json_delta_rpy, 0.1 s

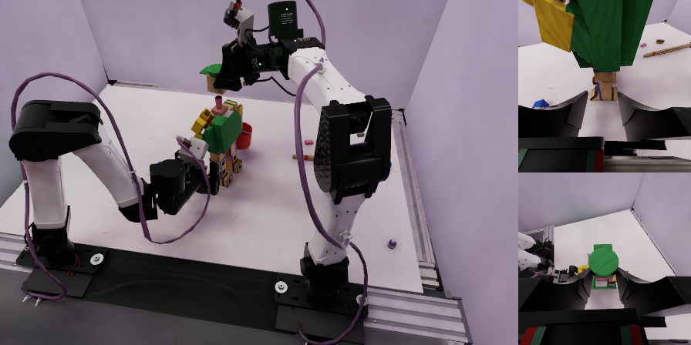R 348 -25 324, 25 92 -29, 96 -27 -3, 47. L 277 11 86, 97 -25 -7, -26 -97 -5, 61. Camera -346 -219 727, 70 11 -71, 15 -99 0

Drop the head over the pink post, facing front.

{"right": {"grip": 0.35}, "left": {"position": {"x": 2.5, "y": -1.4, "z": 1.6}, "rotation": {"roll": -0.6, "pitch": -0.2, "yaw": 0.1}}}
